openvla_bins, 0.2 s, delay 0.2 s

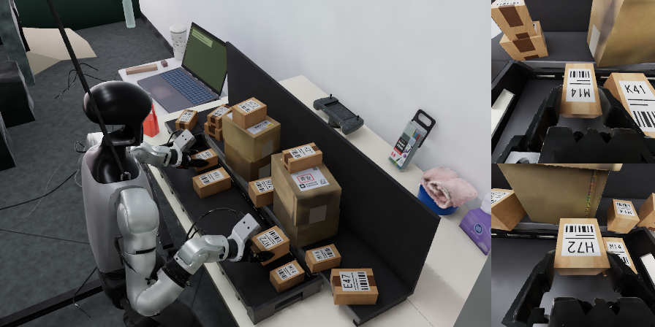R 46 212 1193, 77 5 64, 51 54 -67, 60. L -139 -14 1494, 78 5 62, 49 55 -67, 44. Camera 994, -1 -77 -64

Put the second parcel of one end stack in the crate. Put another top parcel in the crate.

127 131 132 127 128 128 154 128 131 130 127 129 130 104
